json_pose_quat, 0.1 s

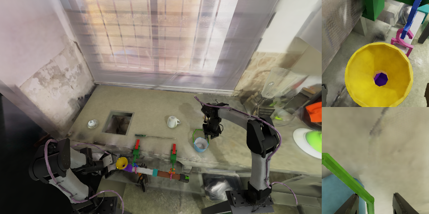R 333 -260 58, -18 2 -98, -14 -99 0, 31. L 222 333 -21, 29 -71 -64, -94 -34 -5, 89. Camera -79 64 875, 64 -3 -77, -4 -100 0
{"right": {"position": [0.333, -0.260, 0.058], "rotation": [0.004, -0.993, 0.069, 0.091], "gripper": 0.031}, "left": {"position": [0.222, 0.333, -0.021], "rotation": [0.226, 0.734, -0.529, 0.361], "gripper": 0.089}}

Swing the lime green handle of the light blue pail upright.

{"right": {"position": [0.333, -0.257, 0.060], "rotation": [0.008, -0.994, 0.068, 0.087], "gripper": 0.030}, "left": {"position": [0.215, 0.333, -0.016], "rotation": [0.237, 0.732, -0.528, 0.360], "gripper": 0.090}}
